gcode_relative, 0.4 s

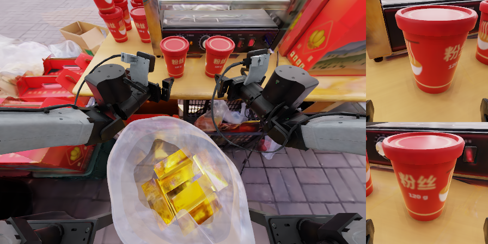R 448 -169 68, 94 30 -15, 31 -95 0, 98. L 452 75 60, 89 -43 -17, -43 -90 0, 98. Camera 109 -1 344, 49 -1 -87, -2 -100 1

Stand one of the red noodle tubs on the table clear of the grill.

T1 G91 G1 X58.7 Y23.0 Z-11.1
T2 G91 G1 X0.7 Y0.4 Z1.6 A-0.1 B-0.3 C0.1 S98.2
